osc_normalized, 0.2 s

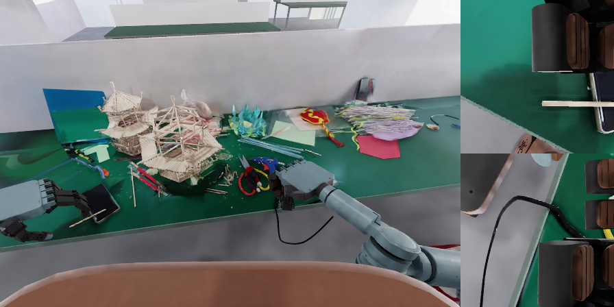R 371 -160 99, -19 2 -98, -98 -4 19, 24, tips -72 -78 104, -74 -110 111, -52 -122 109, -14 -81 62, 5 -92 53. L 314 493 66, -13 7 -99, 87 -47 -15, 77, tips -76 67 112, -90 156 115, -67 169 112, -12 82 61, 8 91 53. Base. Camera 57 -2 597, 72 -1 -70, -1 -100 0

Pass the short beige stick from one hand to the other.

[0.000, 0.000, 0.000, 0.000, 0.000, 0.000, 0.67, 0.000, 0.000, 0.000, 0.000, 0.000, 0.000, 0.000, 0.000, 0.000, 0.000, 0.000, 0.000, 0.000, 0.000, 0.000, 0.019, -0.008, -0.006, 0.002, -0.049, 0.084, -0.07, 0.000, 0.000, 0.000, 0.000, 0.000, 0.000, 0.000, 0.000, 0.000, 0.000, 0.000, 0.000, 0.000, 0.000, 0.000, 0.000, 0.000, 0.000]
